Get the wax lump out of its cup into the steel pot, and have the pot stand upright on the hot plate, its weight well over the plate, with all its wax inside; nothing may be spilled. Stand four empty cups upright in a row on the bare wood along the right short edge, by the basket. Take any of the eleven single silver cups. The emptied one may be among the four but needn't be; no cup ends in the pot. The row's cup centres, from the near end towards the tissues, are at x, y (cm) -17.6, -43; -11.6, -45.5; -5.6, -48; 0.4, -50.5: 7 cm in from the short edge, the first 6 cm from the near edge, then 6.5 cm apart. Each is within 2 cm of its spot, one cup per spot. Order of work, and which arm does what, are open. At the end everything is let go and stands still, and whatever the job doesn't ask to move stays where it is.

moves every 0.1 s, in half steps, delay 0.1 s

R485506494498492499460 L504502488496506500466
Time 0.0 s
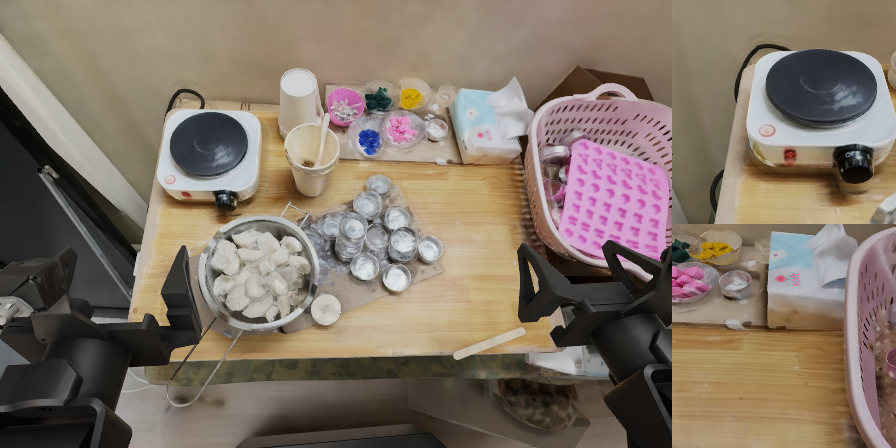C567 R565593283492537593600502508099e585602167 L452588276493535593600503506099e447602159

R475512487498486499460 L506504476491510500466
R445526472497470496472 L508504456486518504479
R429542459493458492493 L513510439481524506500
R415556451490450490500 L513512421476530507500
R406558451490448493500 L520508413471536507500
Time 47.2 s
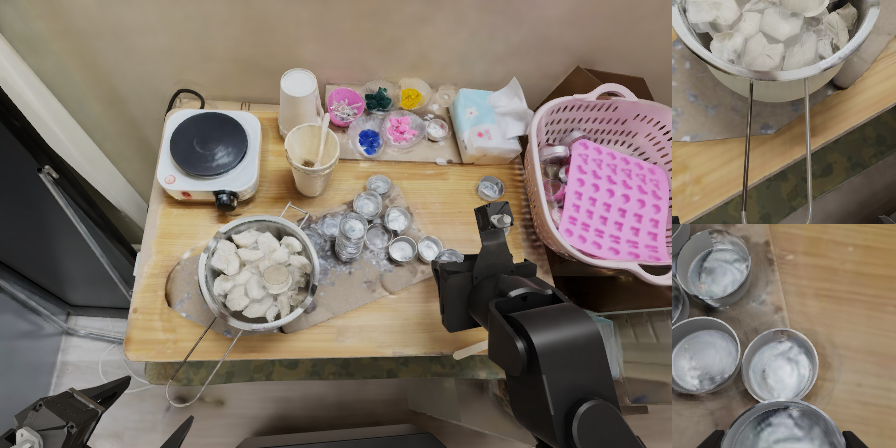C567 R547614283491577564599500514039e597595195 L463594243533571563588501453064e419589145

R611520492499526502500
R597534502499522502500
R552556517496514500500e497504485
R523578524492506498500e481508501
R503574515491502500500
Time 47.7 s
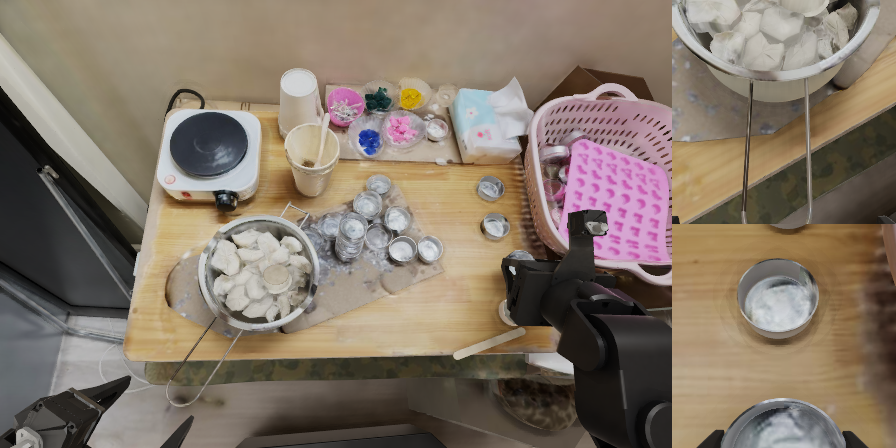C567 R566618286500575567600500499039e604594188 L463594243533571563588501453064e419589145

R494556506492502502500
R494530503
R493518501
R490510501
R490510501
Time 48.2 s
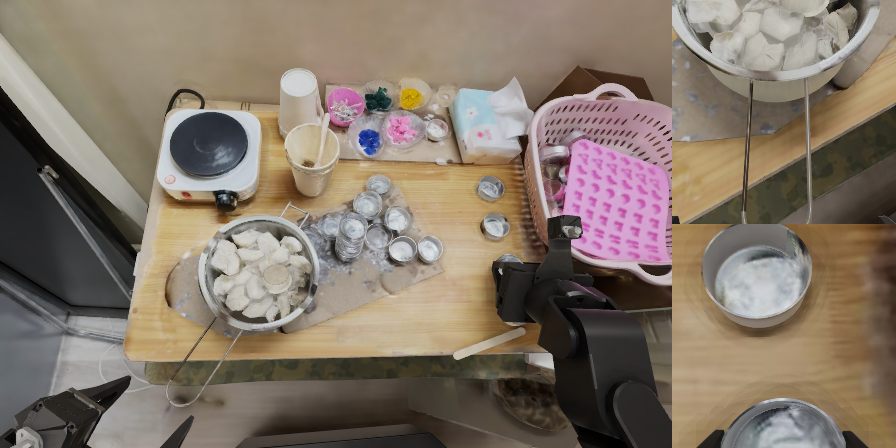C567 R567626287502576565600499499039e602595189 L463594243533571563588501453064e419589145

R490510501
R491510500
R491510500
R491510500
R491510500
R491510500
R493508501
R496506500
R498506499
R499506497
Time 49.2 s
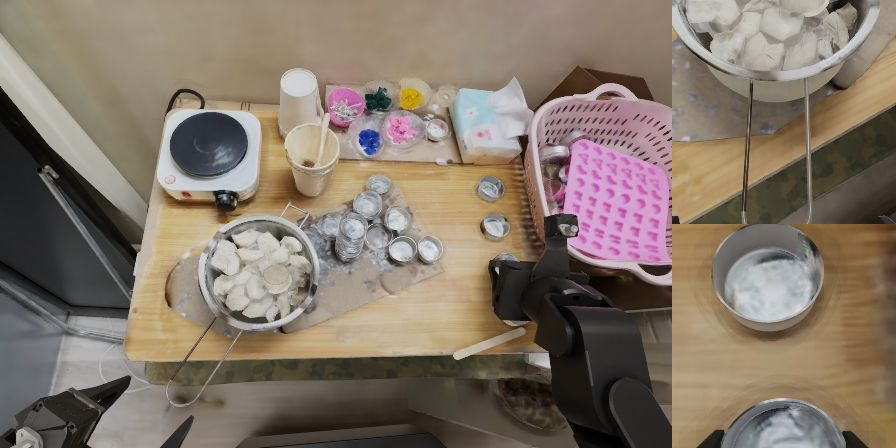C567 R566626287501577564600500498039e601595189 L463594243533571563588501453064e419589145

R499506497
R499504497
R499504497
R499504497
R499504497
R499504497
R501504498
R499504497500500500520 L504510509496500503500
R499504497500500500520 L508522518490500506500
R500488491500500500513 L517534532485500508500
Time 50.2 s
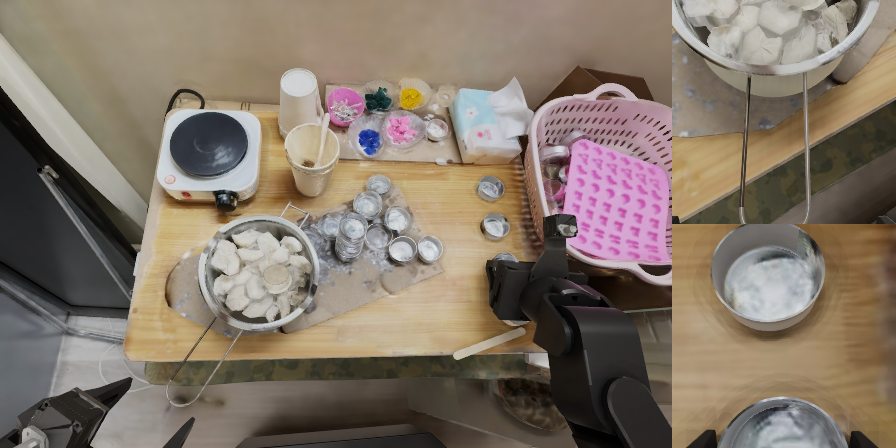C567 R566627287501577564600500498056e601595189 L463596243531574559588501453064e420589147

R498470483 L521538545482500508500
R497442471 L523534537485500506500e496506566
R498416462507498499500 L517526527489500503500e486496551
R501392464510496499500 L509516509493504505500
R503382465510496499500 L498506508
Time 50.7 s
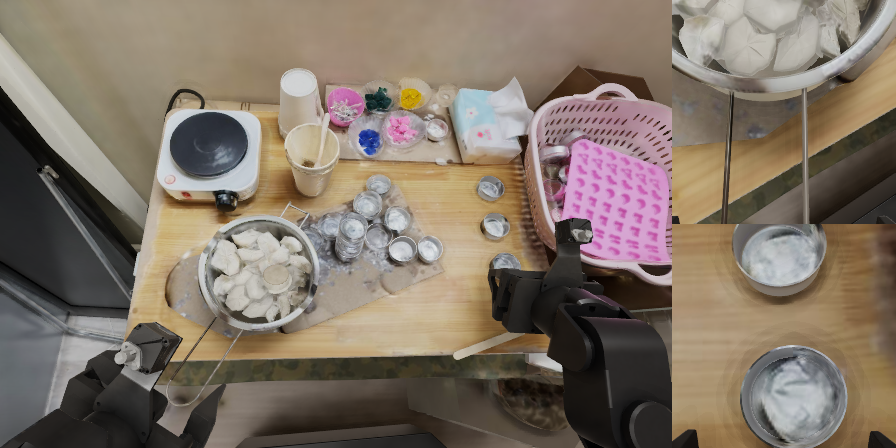C567 R565617280500580561600501498057e602595187 L467603250528582551588500453064e419591158

R502386471510498499500 L497500505
R499396477510498499500 L497500505e475484512
R500420487512498499500 L497500505e470482513
R502434496512498499500 L496500503
R504460497508498498500 L503498504
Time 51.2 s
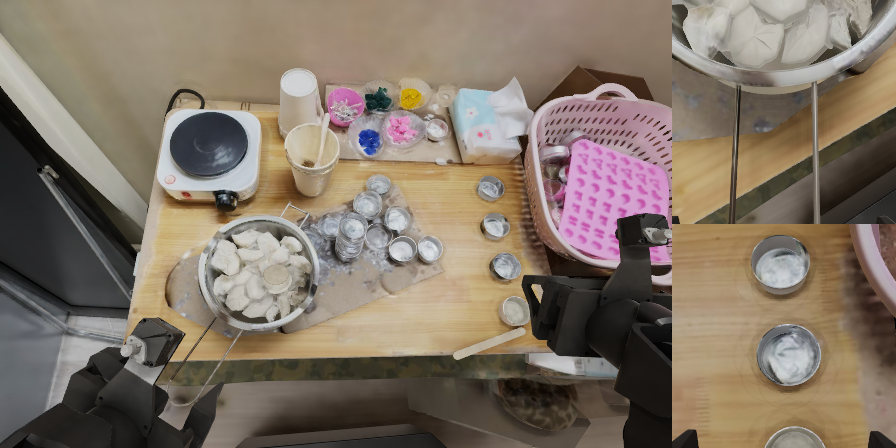C567 R565602274500579561600501498057e605594187 L466604250526583550588501453064e417589160

R505470503508498498500 L505498503
R506476501508498498500 L503498504
R506478501508500498500 L503498504
R504478500505500498500 L503496504
R504480500 L503496504
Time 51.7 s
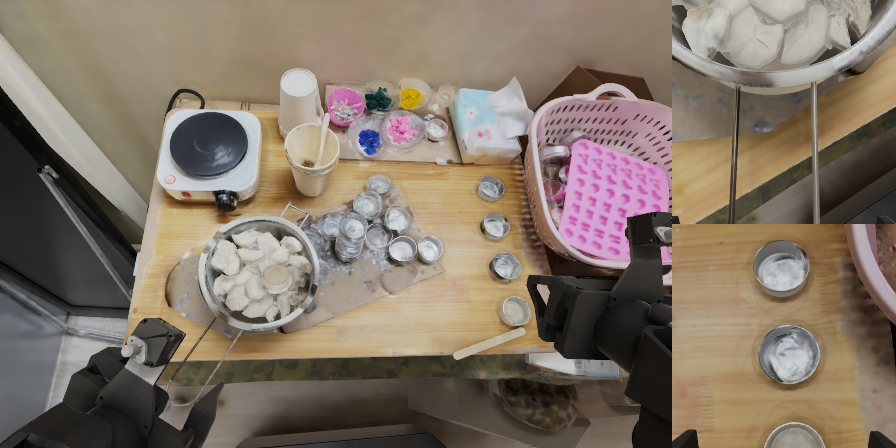C567 R565600274500579562600501498057e606594188 L466604250526583550588501453064e416589160

R504478502507498499500 L503496504
R504480502507498499500 L503498504
R504480502507498499500 L503498504
R504480500505498498500
R504482500505500498500
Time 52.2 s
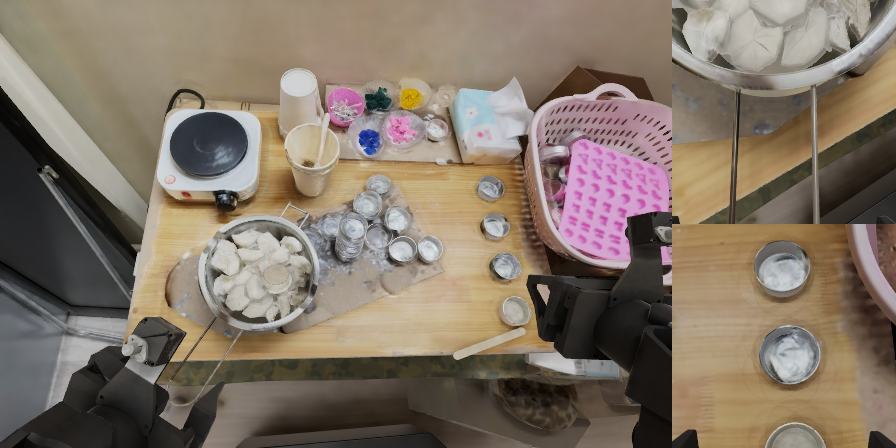C567 R565600274500579562600501498057e606594188 L466603250526582550588501453064e416589160

R504480500506500497500
R504480502506498497500
R504480502507498499500
R504480502507498499500
R504482500
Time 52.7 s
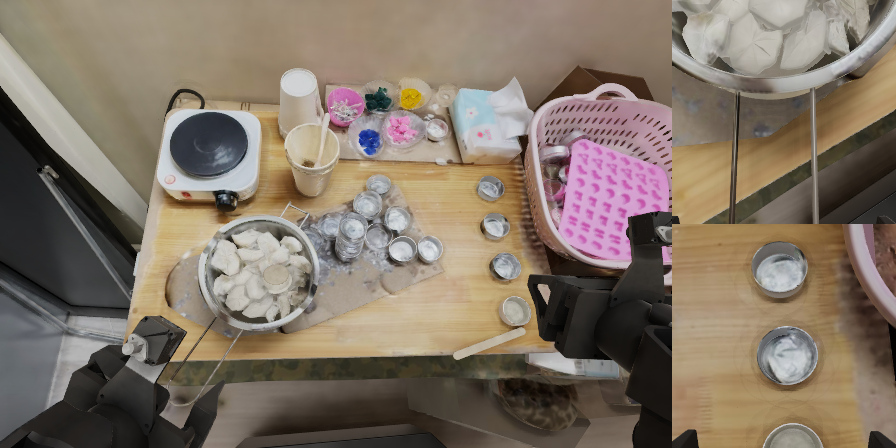C567 R565599274500578562600501498057e606594188 L467603250526582550588501453064e416589161

R504482500
R505482498
R504482497
R504482497 L505516512
R503482499 L511532522
R504484500 L514552533499502502500
R504482500 L523560537498504499500e510506533
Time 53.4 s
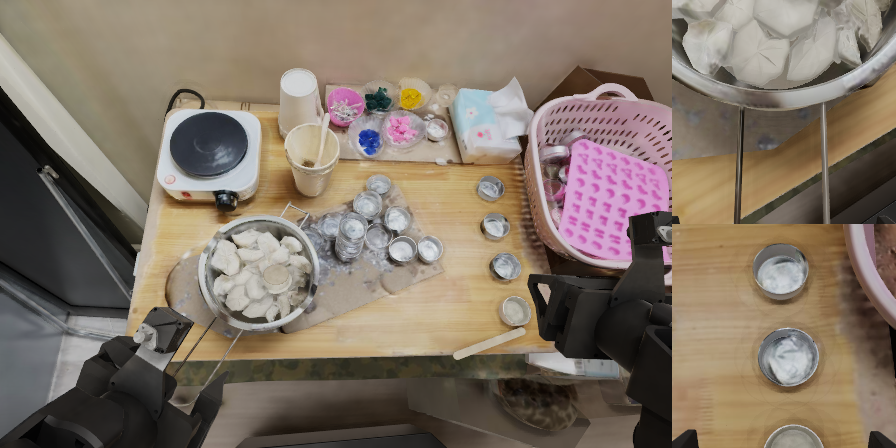C567 R565599274500578562600501498057e606594188 L468608254527582551588501452064e417589163

R505484498 L515554531e507504529
R505484498 L506542522
R504484497 L501522510
R503484499 L506510501
R504482500 L502500501
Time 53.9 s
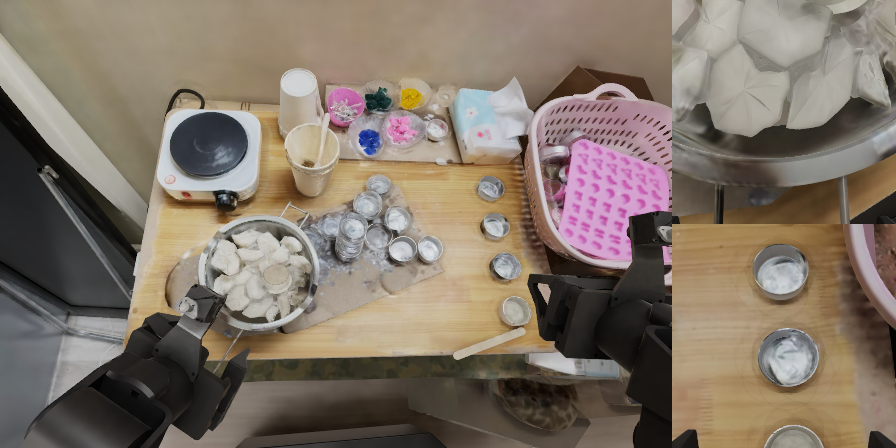C567 R565599274500578562600501498057e606594188 L470616259528582549587500451064e418590167

R505482498
R505482498
R504484500
R503484499
R504484497
R505484498
R505484498
R505484498
R503484499
R504484497
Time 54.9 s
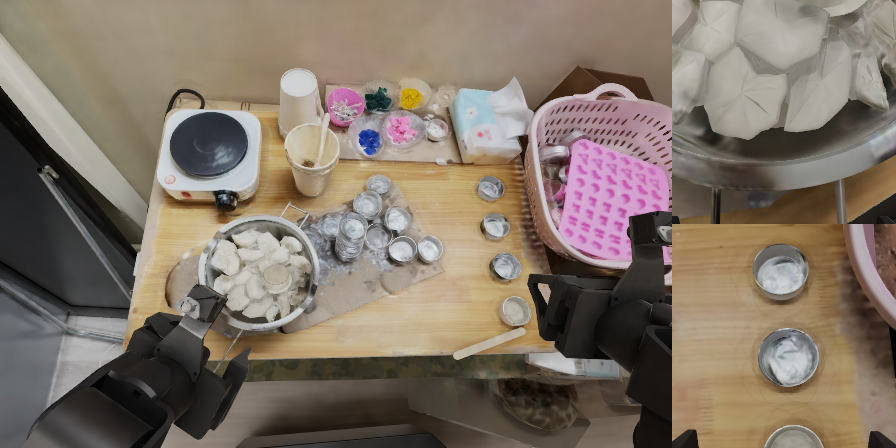C567 R565599275500578563600501498057e606593188 L471616259527582550587500451064e419591167

R503488499
R503488499
R503488499
R503490499
R503488499
R503488499
R503488499
R503488499
R503488499
R501492498
hold
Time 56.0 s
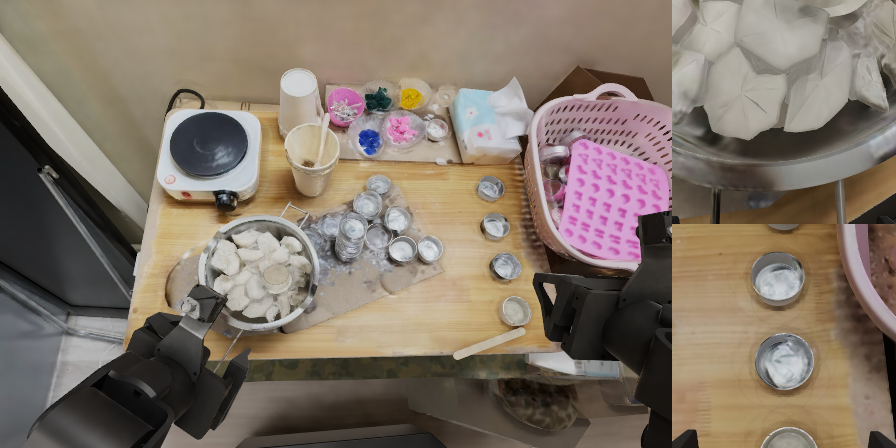C567 R566597274500577564600501499057e607593188 L471616259527582550587500451064e419591167

hold
hold
hold
L500500500500502500460
L500500500500502500460
L498500499500500500460
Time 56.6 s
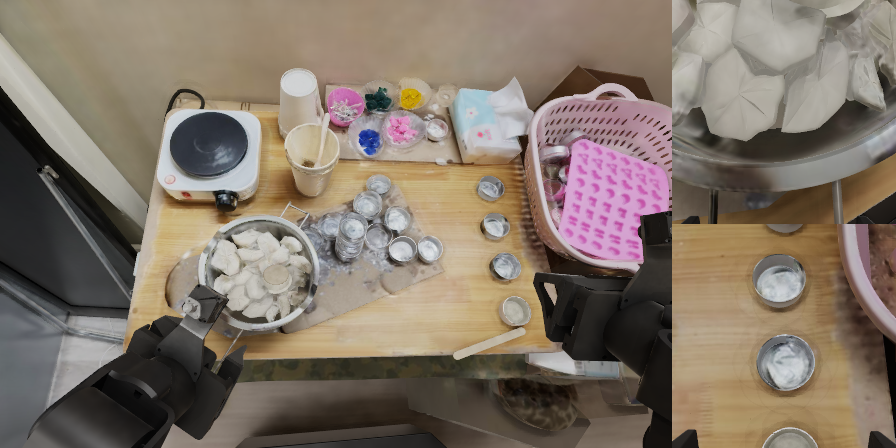C567 R565597274500577564600501499057e607593188 L471616259528582550587501450036e419591167

L496502498499500502465
L498502499500500500465
L498502499500500500465
L496492498
L498484499501500498490
L498472499504500497490
L500460500505500498490
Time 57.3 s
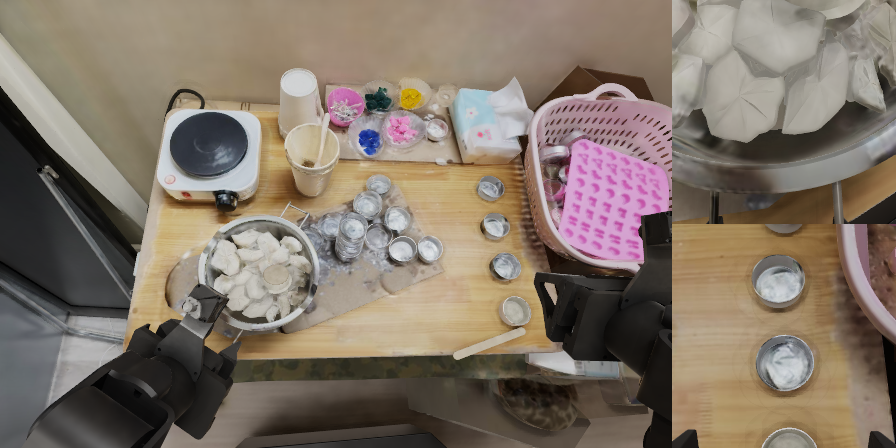C567 R566597274500577564600501499057e607593188 L471616259528583549587501450036e419591168

L501446503508500498490
L501432507512500495490
L501418510512500495490
L500412513514500496490
L501408514514502496490e472480530
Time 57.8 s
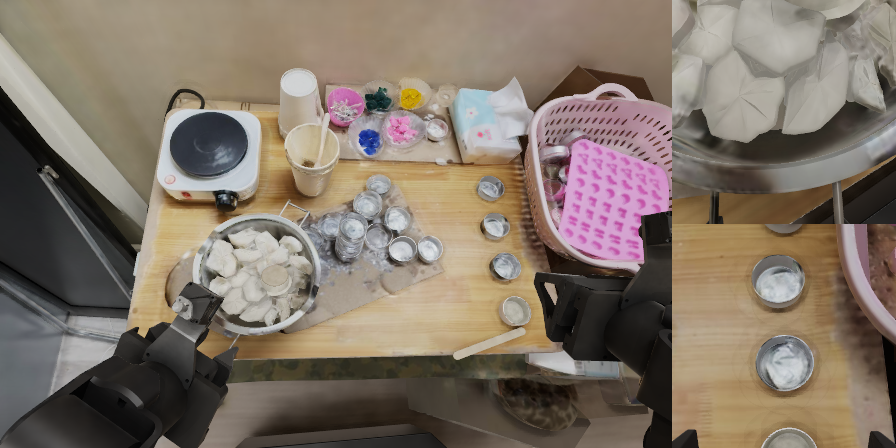C567 R566597274500577564600501499057e607593188 L471608257528583548587499451036e418590169

L500410509513502498490e466474534
L498422508513504500490
L507434504511504497490
L506450501508502498490
L503456504508500498490e468472521
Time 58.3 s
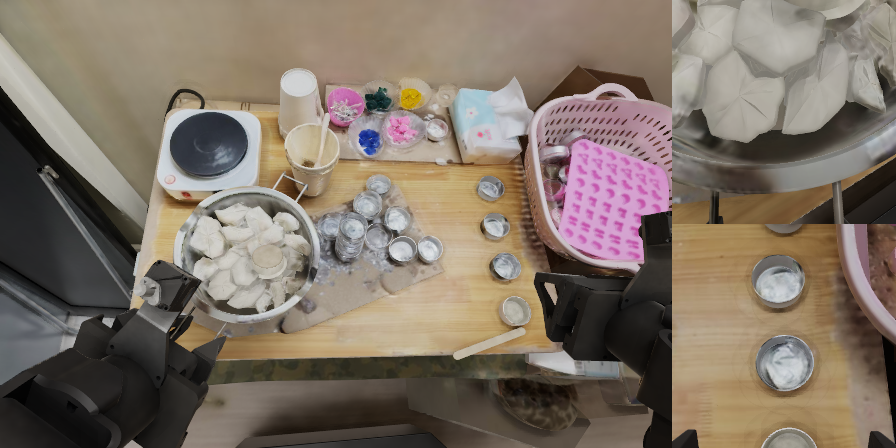C567 R566597274500577564600501499057e607593188 L470595258528581551587500451036e414586174

L503466504508502498490e468474517
L499474502510506503490
L502482501505502498490
L504482500505502498490
L504482500
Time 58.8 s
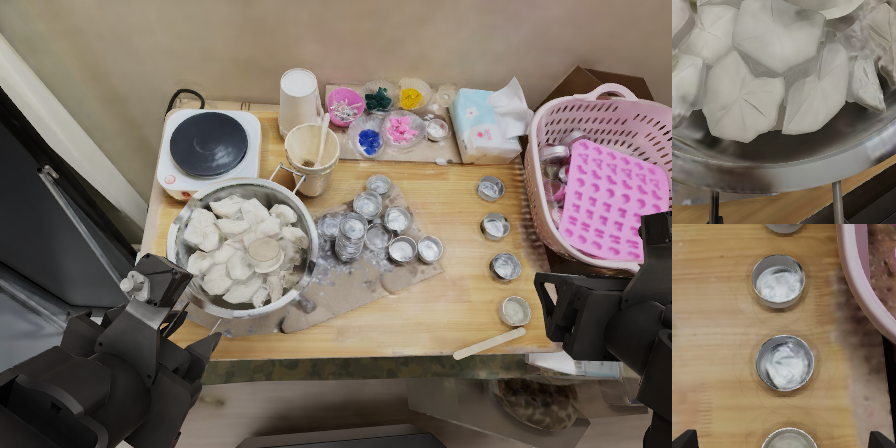C567 R566597274500577564600501499057e607593188 L470592259528581552587501451036e411584176

L504482500506502497490
L504482500506502497490
L504482500
L503482499
L504482500
L502486501
L499488502
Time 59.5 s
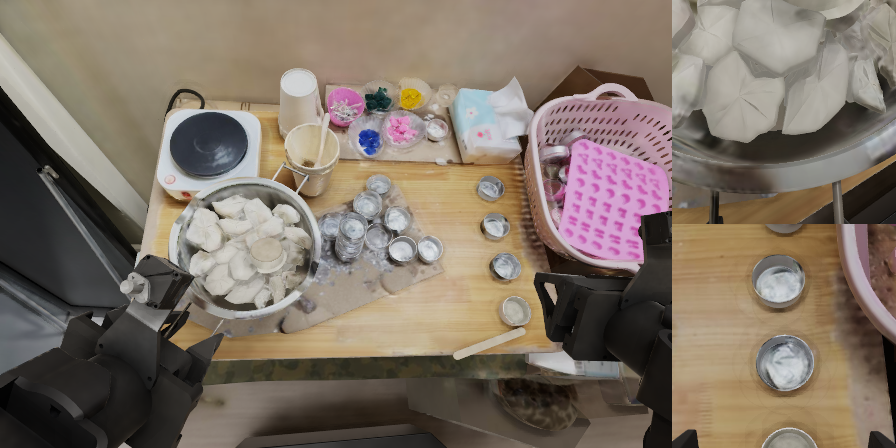C567 R566597274500577564600501499057e607593188 L471592259529580552587501451036e411584176

L499488502
L499488502
L499488502
L499488502
L500490500
L502492501
L502496501
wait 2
L494496511
L491494520
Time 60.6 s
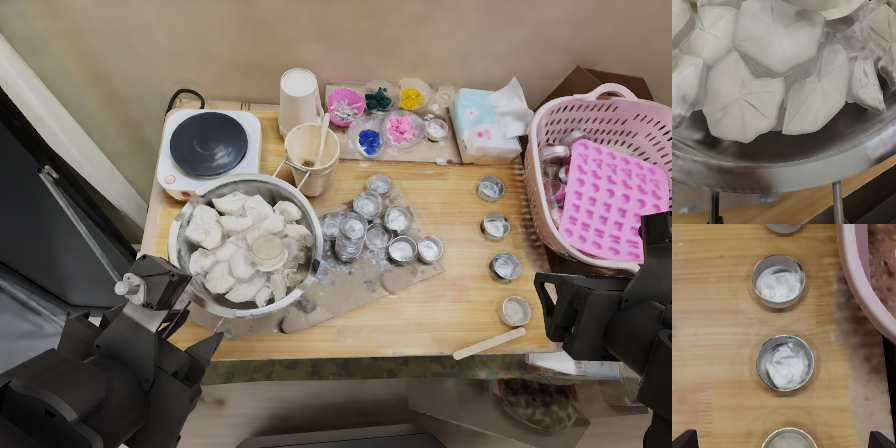C567 R566597274500577564600501499057e607593188 L471590259531579553587500450036e410583178

L479494543499496502490
L469496561e473466549
L464496571499494502490e468456555
L455498574499496506490
L470506552496496503490
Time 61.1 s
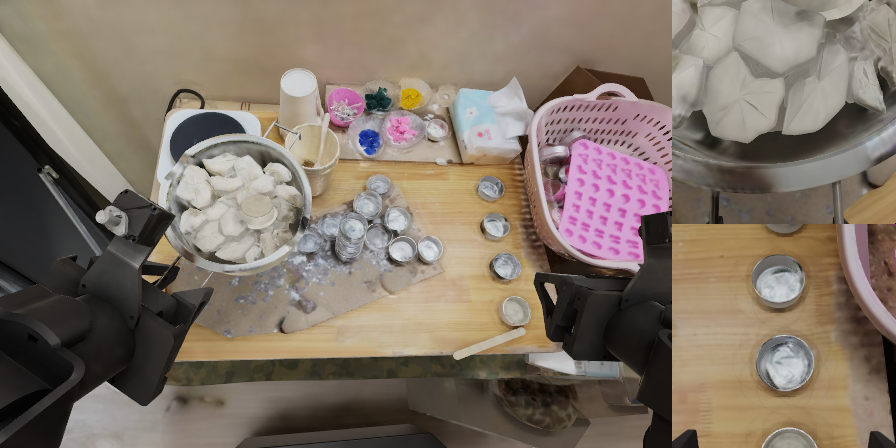C567 R566597274500577564600501499057e607593188 L466587272530578554587501451036e407577186

L471506553496496503490
L472504560e488468543
L472500555497496501490e484464542
L465498556497494505490
L462504561495496504490
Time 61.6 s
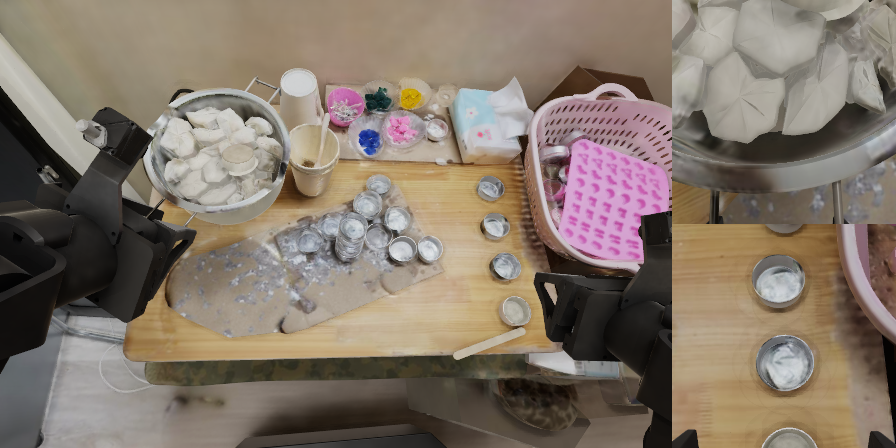C567 R566597274500577564600501499057e607593188 L461586284529579554588501452036e405572195

L471504553
L467498557497494501490
L468500562
L474500556497494501490e498470538
L476506557498494499490e500472538
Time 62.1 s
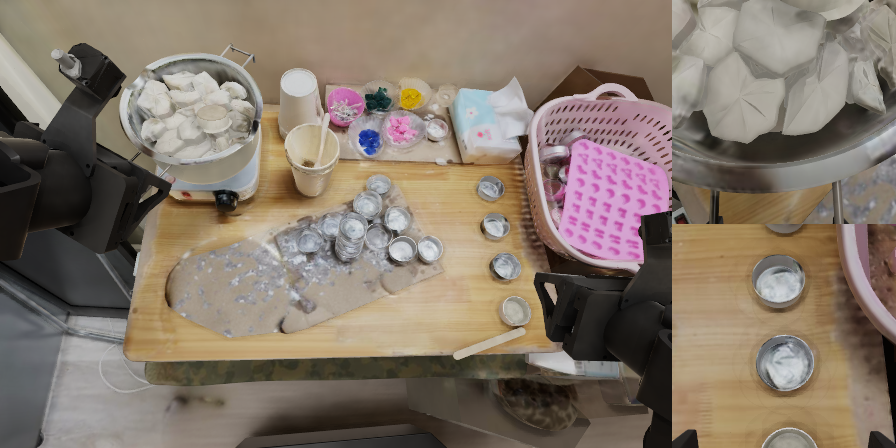C567 R566597274500577564600501499057e607593188 L454585296527580554589501454036e404567202

L474516556
L469538545495494502490
L478550529496494500490
L497556510
L504554502
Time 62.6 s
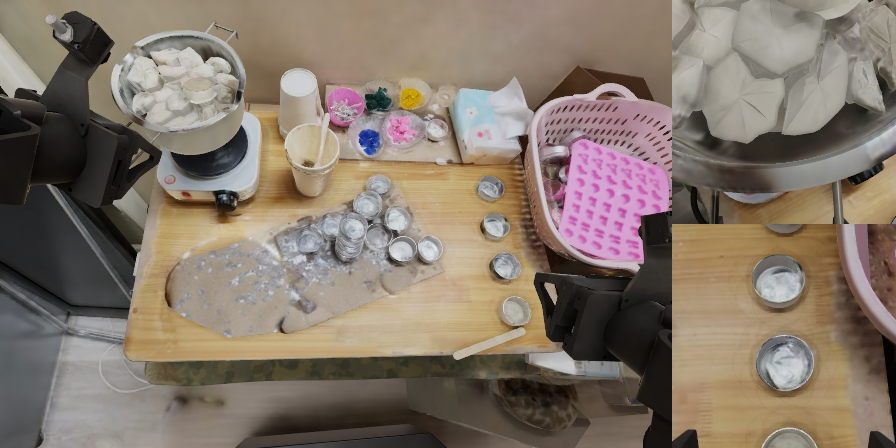C567 R566597274500577564600501499057e607593188 L449590306526579555589501455036e405563207

L502546496
L498540495
L499536497
L501532498
L502532496495498502490
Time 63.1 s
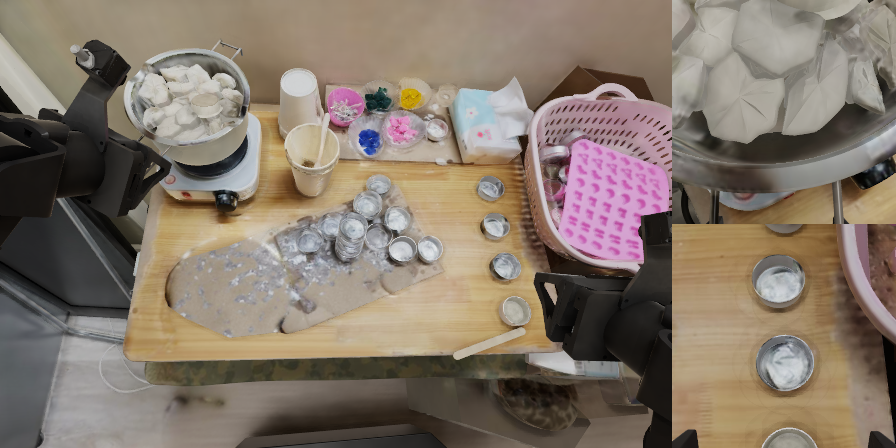C567 R566597274500577564600501499057e607593188 L449596306526580554590501455036e406565207

L502532496494500503490
L502532496494500503490
L499526497495498502490
L501520498492500502490
L502520496488500505490
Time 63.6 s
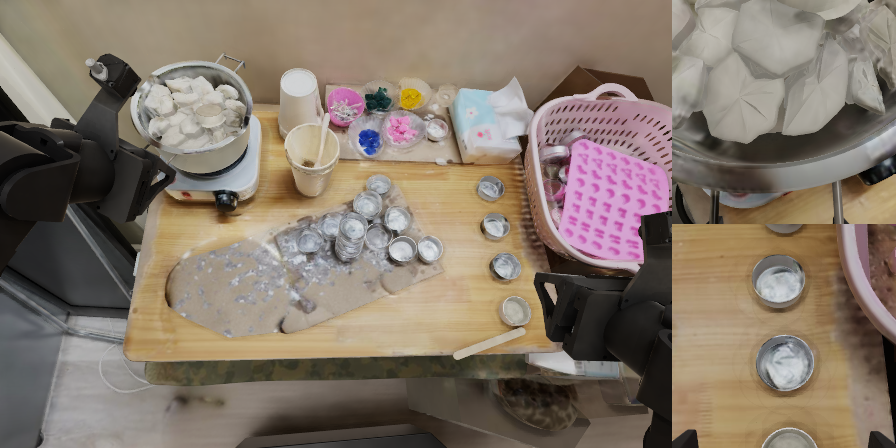C567 R566597274500577564600501499057e607593188 L449600305525581552590501455036e407565208

L500516500491500504490
L502514501494500503490
L498518499494498503490
L498516499494498503490
L499516497
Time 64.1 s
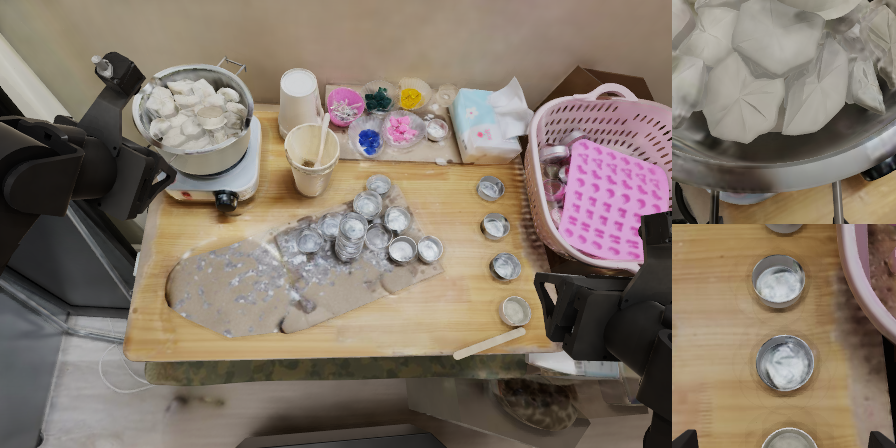C567 R566597274500577564600501499057e607593188 L449600306524583550590501455036e407565209

L499516497
L499516497
L499518497
L499518497
L499516497
L499514497
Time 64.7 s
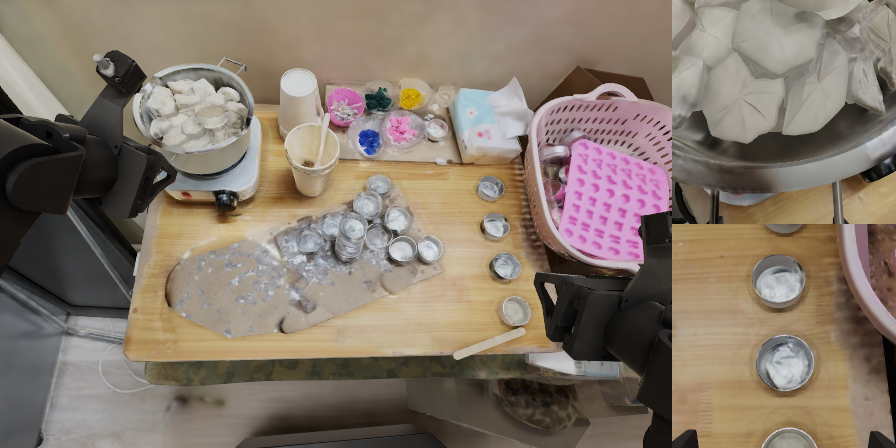C567 R566597274500577564600501499057e607593188 L449599306524583550590501456036e408565209

L499516497
L499516497
L499516497
L500516496
L499514497500500500490
L499512497504500497490
L498514495500500500490
L498514492495500502490
L498514492492500502490
L497512494494500503490
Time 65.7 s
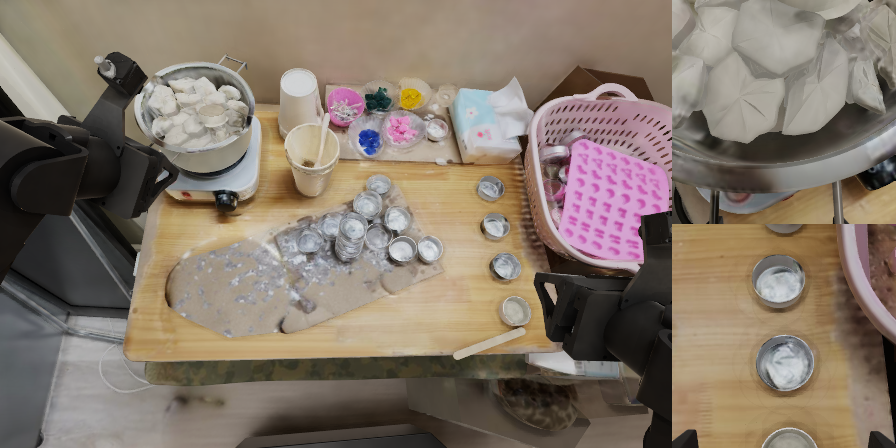C567 R566597274500577564600501499057e607593188 L450600306524583551590501456036e408565209

L498510495
L498510495
L498512495
L498512495
L498512495
L498512495
L497512494
L498510495
L498510495
L498510495
L498510495
L498510495
L498510495
L497508496
L499506497
L498506499
L498506499
L498506499
L499506497
L499506497
L498504499
L498504499
L498504499
L498504499
L498504499498500499535
